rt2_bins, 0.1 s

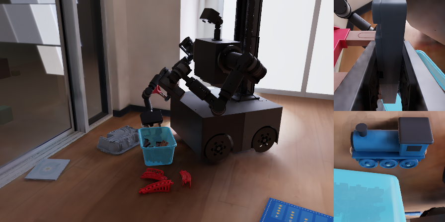R 352 -215 55, -5 63 -77, -100 -9 -1, 81. L 349 80 436, -22 -81 -55, -64 54 -54, 11. Camera 944 1683 950, -32 -88 -34, -94 34 0

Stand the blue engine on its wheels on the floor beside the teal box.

0 128 127 128 130 127 128 18 128 128 128 128 128 128 255
